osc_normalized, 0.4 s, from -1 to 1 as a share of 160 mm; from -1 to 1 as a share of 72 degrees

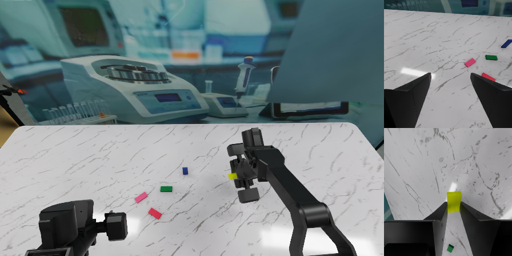R 494 -156 55, 36 20 -91, -90 -17 -40, 17. L 328 252 130, 74 7 -66, 9 -100 -1, 63. Camera 110 -18 704, 69 2 -72, 0 -100 -2

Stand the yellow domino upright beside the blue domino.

[-0.088, 0.502, 0.061, -0.284, -0.283, 0.399, 0.76, 0.000, 0.000, 0.000, 0.000, 0.000, 0.000, -0.50]
